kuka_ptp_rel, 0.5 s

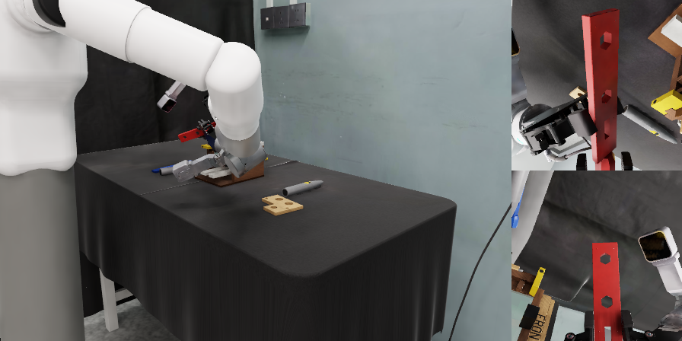R joints 60 44 -101 -81 -61 -4 -50, 409 5 160, 19 98 7, -48 2 88, 24. L joints -95 31 105 -83 81 -46 19, 447 -21 190, -1 -65 -76, 80 45 -40, 32. Camera -209 -975 360, 61 75 -26, 77 -63 -1

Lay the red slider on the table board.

R: GRIP(0.0)
L: PTP_REL {A1 0.56, A2 -1.12, A3 0.16, A4 0.48, A5 -0.30, A6 0.17, A7 -1.19}
L: GRIP(0.0)
